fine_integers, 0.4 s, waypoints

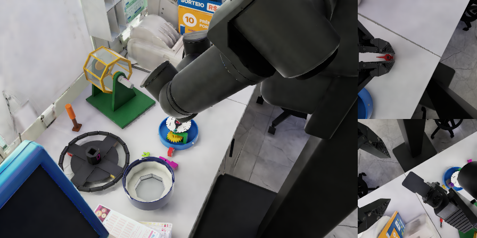R 105 -230 243, 4 7 -100, 87 -49 0, 96. L 208 -151 19, -15 -7 -99, -42 91 0, 17. Camera -21 596 847, 27 -58 -77, -90 -43 0
10518,-23006,24306,-26815,-15601,-1139,9619,20776,-15068,1856,6463,-29031,585,1727

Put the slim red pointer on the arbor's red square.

10510,-23010,24307,-26806,-15616,-1150,9590,20830,-14484,5435,7093,-28872,622,220
